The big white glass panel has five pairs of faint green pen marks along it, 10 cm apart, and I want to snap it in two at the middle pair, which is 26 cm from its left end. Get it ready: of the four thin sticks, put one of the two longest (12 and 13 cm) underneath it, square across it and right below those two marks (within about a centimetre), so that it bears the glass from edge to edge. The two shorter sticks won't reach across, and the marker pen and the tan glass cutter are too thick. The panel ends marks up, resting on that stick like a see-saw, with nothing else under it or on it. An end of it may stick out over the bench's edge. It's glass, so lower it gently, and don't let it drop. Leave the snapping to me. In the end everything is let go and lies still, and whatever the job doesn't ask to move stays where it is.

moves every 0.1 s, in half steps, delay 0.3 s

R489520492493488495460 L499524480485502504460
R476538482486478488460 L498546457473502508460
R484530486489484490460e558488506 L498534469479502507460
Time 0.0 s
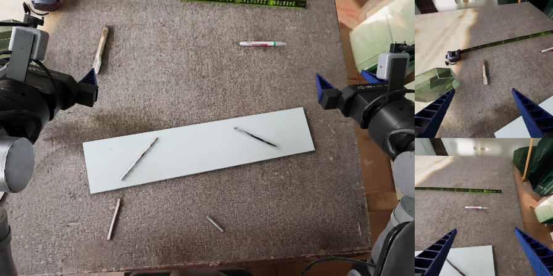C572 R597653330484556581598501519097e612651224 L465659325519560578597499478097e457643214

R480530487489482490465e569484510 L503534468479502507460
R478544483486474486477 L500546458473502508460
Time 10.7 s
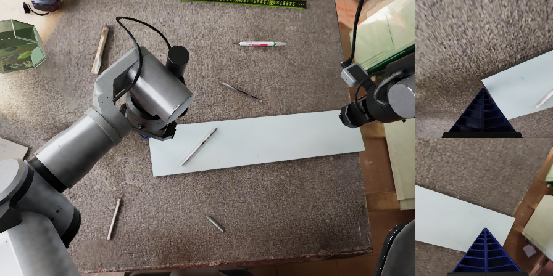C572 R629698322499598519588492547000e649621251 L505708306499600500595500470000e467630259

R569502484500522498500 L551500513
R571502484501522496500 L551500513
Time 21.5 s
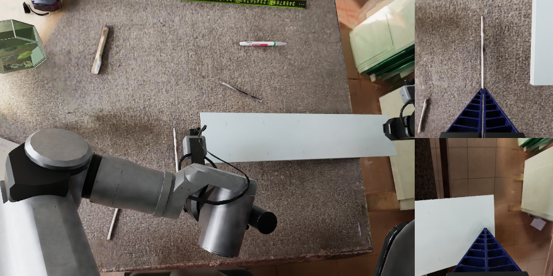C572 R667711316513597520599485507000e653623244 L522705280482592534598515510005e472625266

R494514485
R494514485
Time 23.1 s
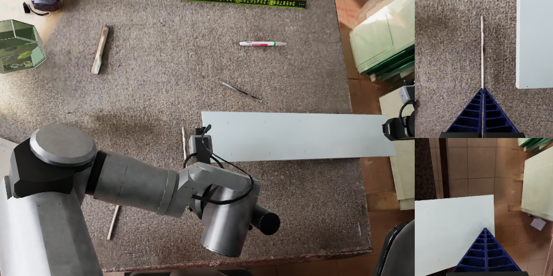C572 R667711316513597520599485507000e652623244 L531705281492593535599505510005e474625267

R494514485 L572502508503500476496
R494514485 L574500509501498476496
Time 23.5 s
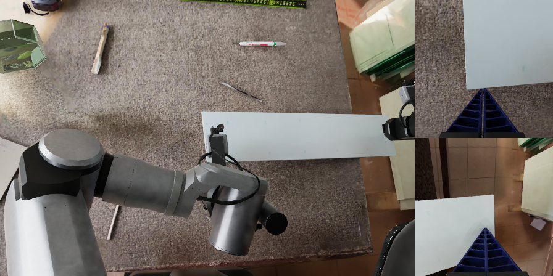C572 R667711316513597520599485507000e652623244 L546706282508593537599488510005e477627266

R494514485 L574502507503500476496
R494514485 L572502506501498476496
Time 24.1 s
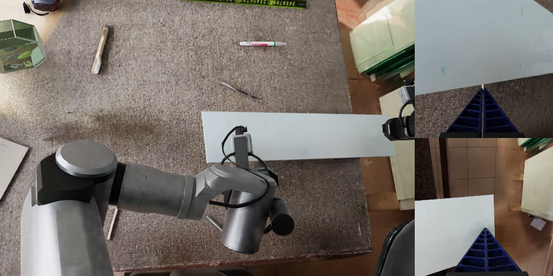C572 R667711316513597520599485507000e652623244 L571706285533586540591460509005e482634261

R494514485 L568502508501500478496
R494514485 L558504506501500482496
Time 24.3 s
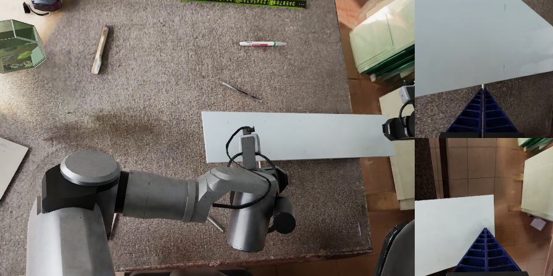C572 R667711316513597520599485507000e652623244 L577706286539583540588454509005e484635260

R494514485 L547502509502498484496
R494514485 L540502504500498486496
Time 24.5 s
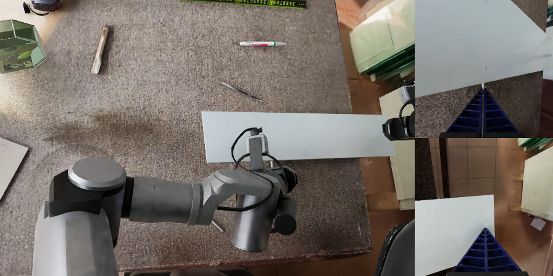C572 R667711316513597520599485507000e652623244 L584706286546579540584447509005e486637258

R494514485 L530502504499498490496
R494514485 L518500505
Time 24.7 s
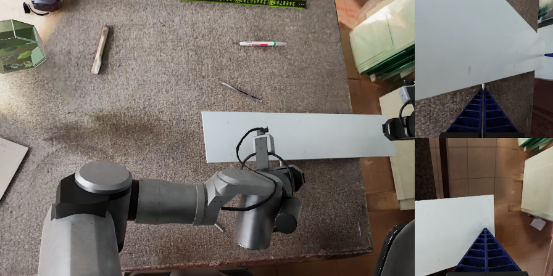C572 R667711316513597520599485507000e652623244 L590706287551575541580441508005e489638257

R494514485 L516500504501500494496
R494514485 L518500503501500494496
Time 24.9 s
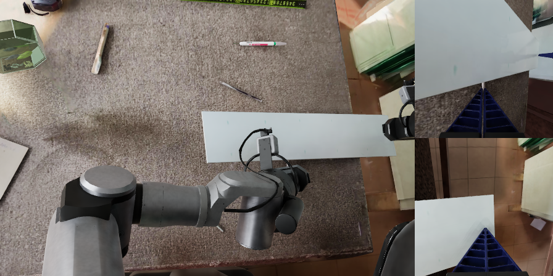C572 R667711316513597520599485507000e652623244 L592706287553574541579439509005e490639256

R494514485 L516502502501498496496
R494514485 L516500502501500494496
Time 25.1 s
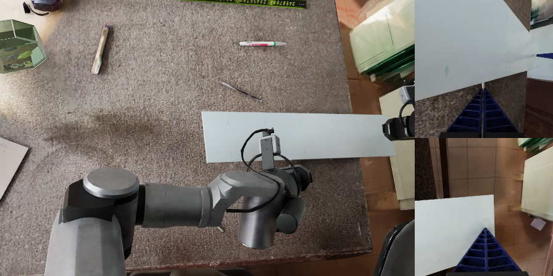C572 R667711316513597520599485507000e652623244 L594706288555573542577437508005e490639256

R494514485 L514500502
R494514485 L512500504501498496496
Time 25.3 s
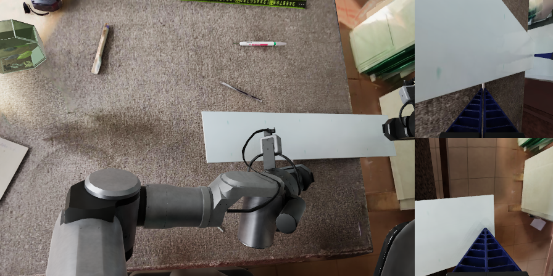C572 R667711316513597520599485507000e652623244 L596706288556571542576436508005e491640255

R494514485 L514498502
R494514485 L508500501501500496496
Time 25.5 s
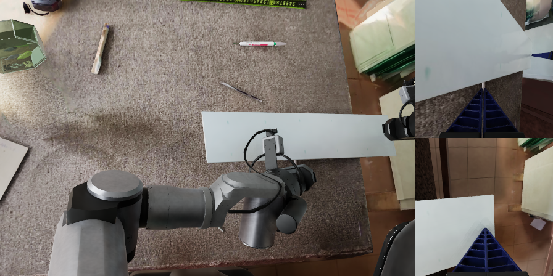C572 R667711316513597520599485507000e652623244 L597706288557571542575435508005e492640255

R494514485 L504500501
R494514485
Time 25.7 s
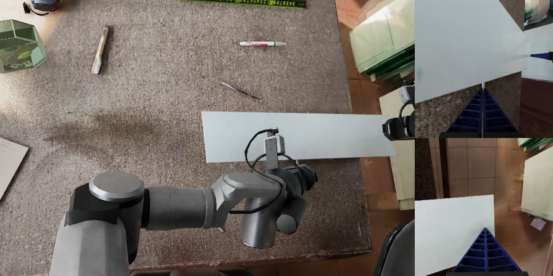C572 R667711316513597520599485507000e652623244 L598706288558570542574434508005e493640254

R494514485
R494514485
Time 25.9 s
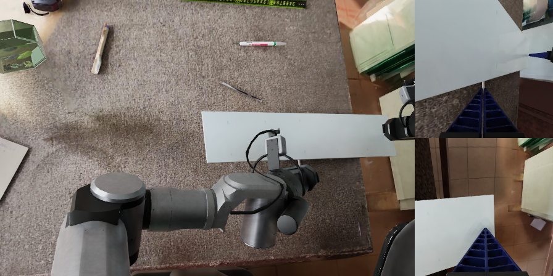C572 R667711316513597520599485507000e652623244 L599706288559569542574433508005e493641254

R494514485
R494514485
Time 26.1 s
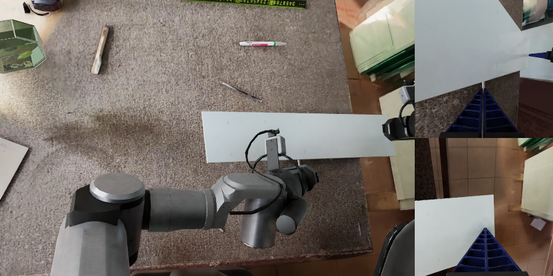C572 R667711316513597520599485507000e652623244 L599706288558569542574433508005e493641254

R494514485
R494514485
R494514485
R494514485
R494514485
R494514485
R494514485
R494514485 L503502508
R494514485 L504504517
R494514485 L503502519
R494514485 L504502515
R494514485 L505502511
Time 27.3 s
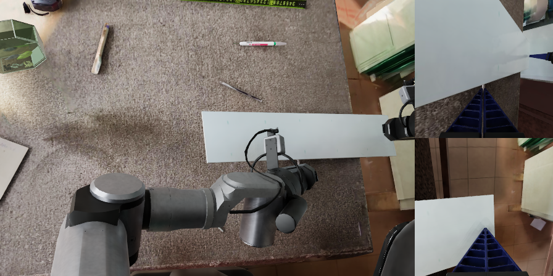C572 R667711316513597520599485507000e652623244 L599707290558569542574433508005e493640255

R494514485 L503502510
R494514485 L501500510
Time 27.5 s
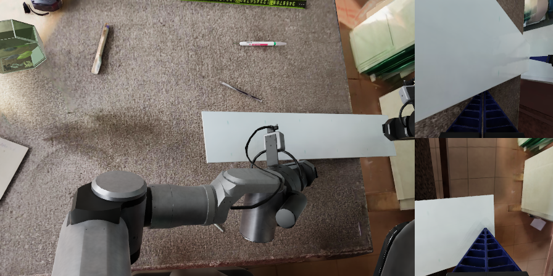C572 R667711316513597520599485507000e652623244 L599707291558569542574433508005e493640255

R494514485 L500500512
R494514485 L501500508e506490513
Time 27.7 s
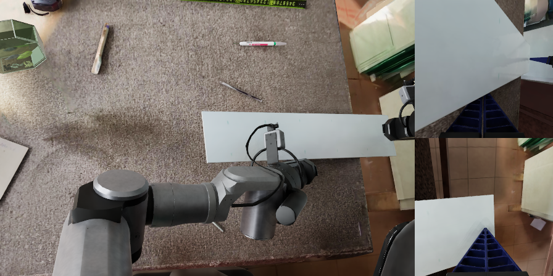C572 R667711316513597520599485507000e652623244 L599707292558569542574433508005e494640255

R494514485 L501500504e505490511
R494514485
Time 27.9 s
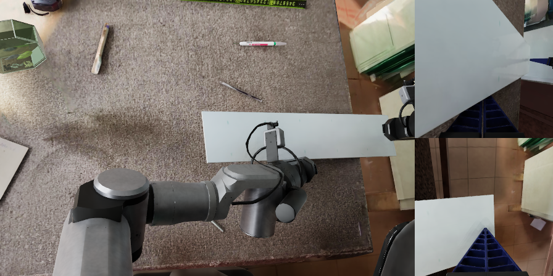C572 R667711316513597520599485507000e652623244 L599707293559569542574433508005e494639256

R494514485
R494514485
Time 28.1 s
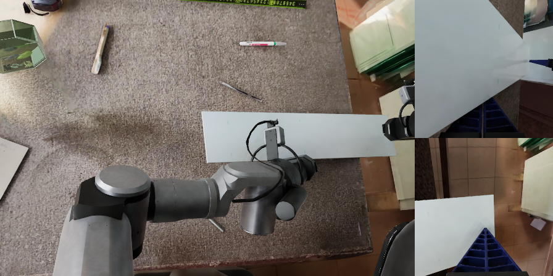C572 R667711316513597520599485507000e652623244 L599707294559569543573433508005e494638257

R494514485
R494514485
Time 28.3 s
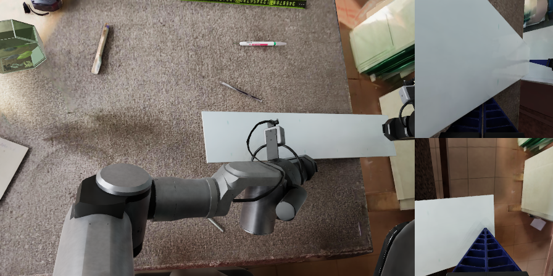C572 R667711316513597520599485507000e652623244 L599707294558569542574433508005e494638257

R494514485
R494514485
R494514485
R494514485
R494514485
R494514485
R494514485
R494514485 L500500500500498500514
R494514485 L500498500500498500507
R494514485 L501498496
R494512485 L497502493
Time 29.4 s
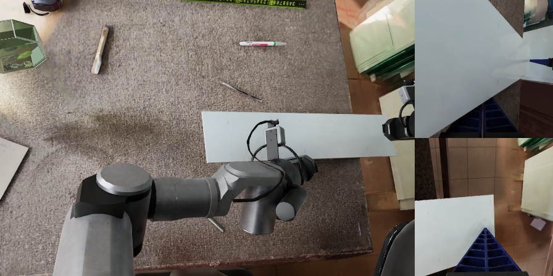C572 R667711316513597520599485507000e652623244 L600707294559569543573433508009e495638257

R494512485 L498500484
R494512485 L499498476
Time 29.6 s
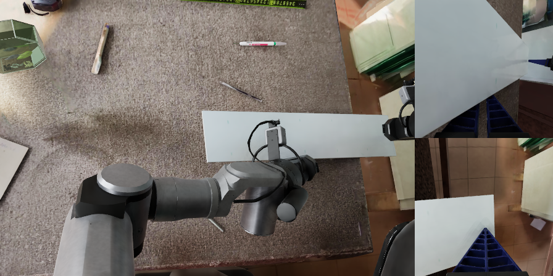C572 R667711316513597520599485507000e652623244 L600707294558569543573433508011e495638257

R494510485 L476488468e470502498
R494506485 L450480469e444500498
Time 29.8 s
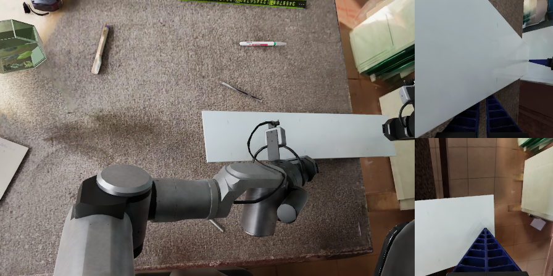C572 R667711316513597520599485507000e652623244 L600707292558569543574433508011e494639256

R494508485 L460486480
R494508485 L462484482
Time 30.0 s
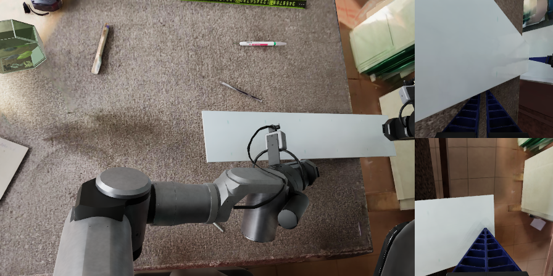C572 R667711316514597520599485507000e653623244 L596705289558569543574433509011e490639256

R494506485 L446478484
R494506487 L436478483
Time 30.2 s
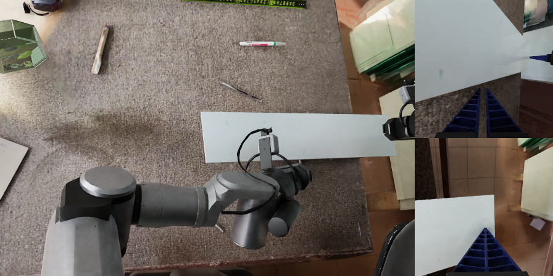C572 R667711316514597520599485507000e653623244 L592704287558569543574433509011e486639256

R494506487 L452460485
R494506487 L459444488
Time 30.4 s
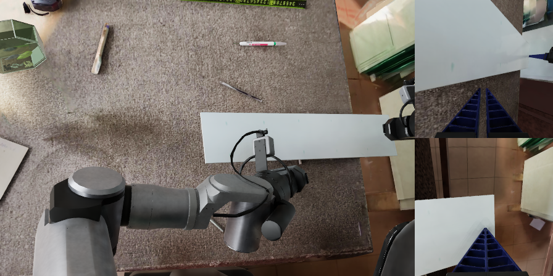C572 R667710316514597520599485508000e653623244 L587702286558569543574433509011e481638255

R496504487 L469440493
R496504487 L484464498e479496493
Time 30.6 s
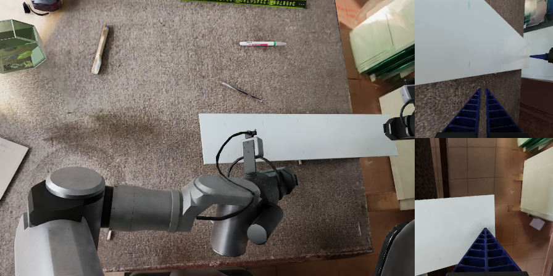C572 R667710316514597520599485508000e653623244 L582700285558570543574433509011e475637256

R496502487 L496488499e494506489
R496502487
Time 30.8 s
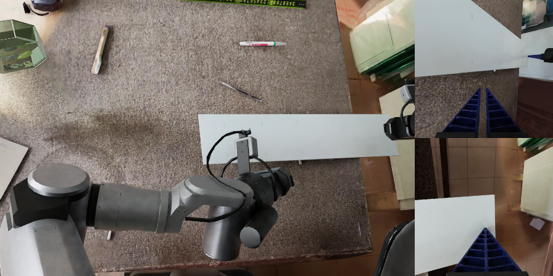C572 R667710316514597520599485507000e653622244 L578693284558569543574433509011e472635256

R496502487
R496504487
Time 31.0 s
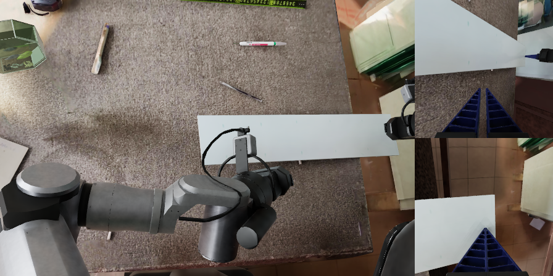C572 R667709316513597520599485508000e653622244 L577692284558569543574433508011e470635255

R497504490
R499502492
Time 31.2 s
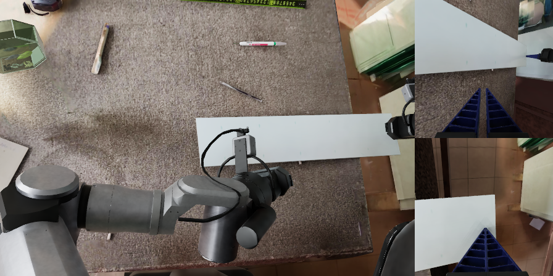C572 R667708316513597520599485508000e654622243 L577692284558569543574433509011e470635255

R501500496
R503494496
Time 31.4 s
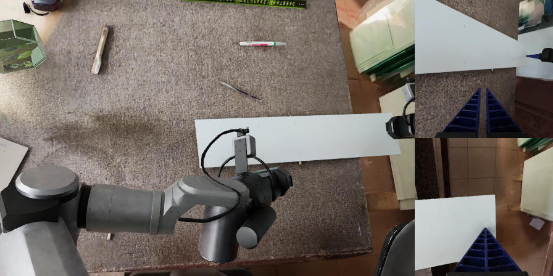C572 R667708316513597520599485508000e654622244 L577692284558569543574433509011e470635255

R504488499
R504462499
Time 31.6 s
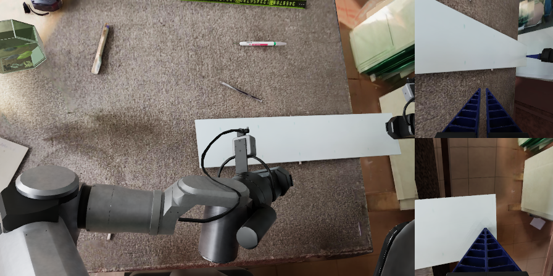C572 R666708316513597519599486507000e654621244 L578692284558569543574433509011e470635255

R504444499
R504458501
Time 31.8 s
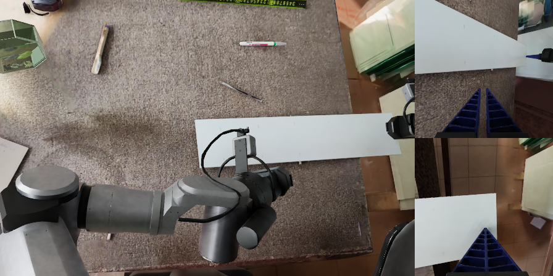C572 R666707316512598518599486508000e654621244 L578692284558569543574433509011e470635255

R502468498
R503466496
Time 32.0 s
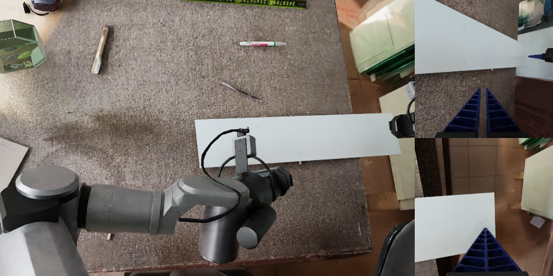C572 R666701316512598518599486507000e655619244 L578692284558569543574433509011e470635255

R504464499
R502472498
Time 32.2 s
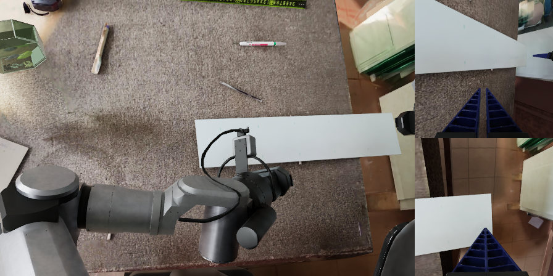C572 R666697316512598518599486508000e657617243 L578692284558569543574433509011e470635255

R505478497
R505482497
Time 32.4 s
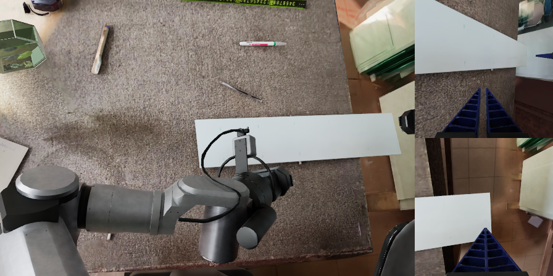C572 R666694316512597518599486508000e658616243 L578692284558569543574433509011e470635255

R504484499
R503486496
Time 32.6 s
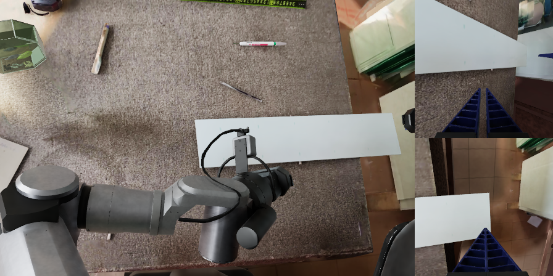C572 R666692316512597518599486508000e658616243 L578692284558569543574433509011e470635255

R502486498
R502486498
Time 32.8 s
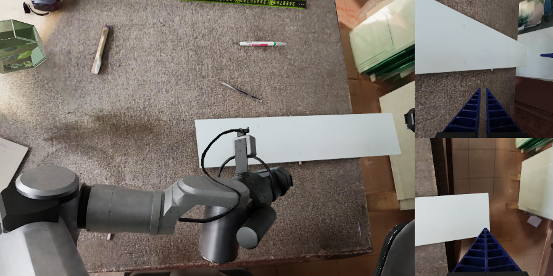C572 R666691316512598518599486508000e659615243 L578692284558569543574433509011e470635255

R504488499
R504492499
